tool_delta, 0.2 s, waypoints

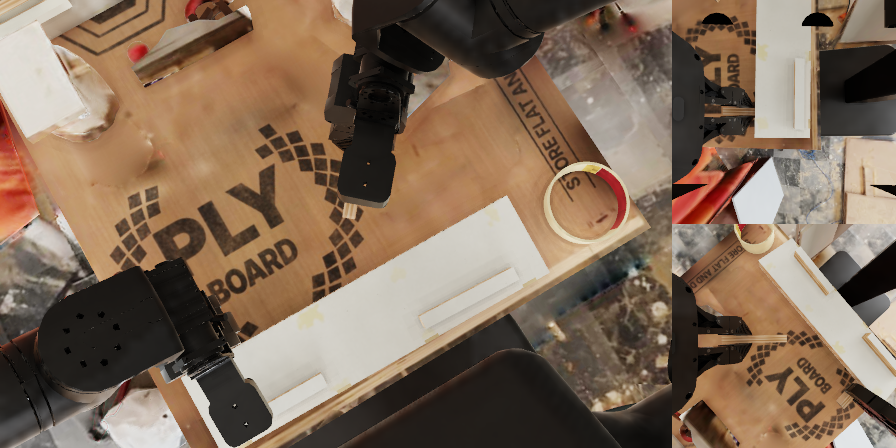R 30 939 259, -2 100 -6, -99 -1 17, 15. L -146 975 38, -3 100 5, -87 0 -49, 15. Camera 1006, 0 99 17, 100 0 0

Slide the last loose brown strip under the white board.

R489484500500499482485 L500500500500500500485
